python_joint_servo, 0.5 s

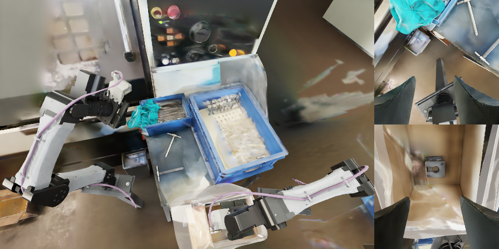R joints 115 79 60 -52 3 9, -107 -155 224, -8 31 -95, 97 26 0, 68. L joints -20 62 88 -81 7 10, 185 317 405, 49 -31 -82, -53 -85 0, 50. Camera -164 41 1043, 48 3 -88, 9 -100 2
right.servo_j([1.999, 1.387, 1.053, -0.913, 0.053, 0.157])
right.gripper.move(0.068)
left.servo_j([-0.342, 1.086, 1.537, -1.416, 0.126, 0.180])
left.gripper.move(0.050)

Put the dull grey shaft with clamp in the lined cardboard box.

right.servo_j([1.680, 1.671, 1.509, -1.050, -0.049, -0.142])
right.gripper.move(0.051)
